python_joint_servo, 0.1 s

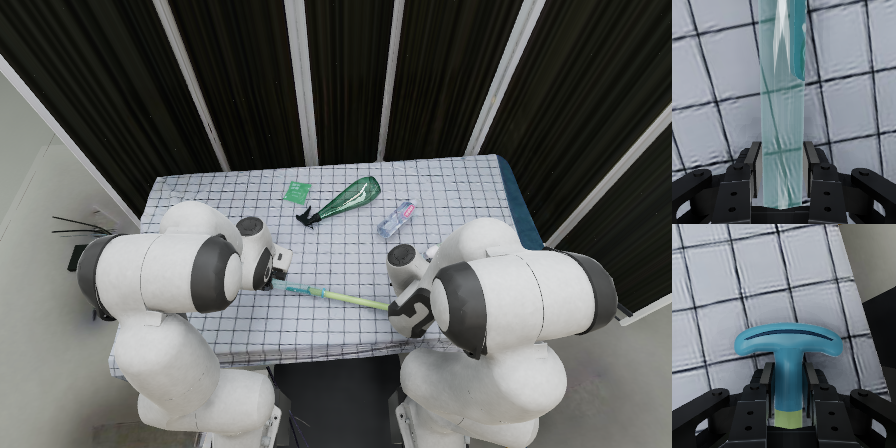R joints -27 -1 31 -170 -39 157 100, 272 -244 34, -10 -26 -96, -97 23 3, 19. L joints -3 9 -2 -158 2 166 50, 382 214 32, -1 1 -100, -98 21 2, 27. Camera -88 -13 1099, 54 1 -84, -1 -100 -2
right.servo_j([-0.465, -0.019, 0.539, -2.963, -0.686, 2.742, 1.748])
right.gripper.move(0.019)
left.servo_j([-0.049, 0.153, -0.036, -2.754, 0.041, 2.891, 0.875])
left.gripper.move(0.027)

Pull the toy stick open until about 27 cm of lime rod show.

right.servo_j([-0.468, 0.003, 0.537, -2.939, -0.699, 2.730, 1.757])
right.gripper.move(0.000)
left.servo_j([-0.035, 0.157, -0.049, -2.756, 0.021, 2.909, 0.910])
left.gripper.move(0.000)
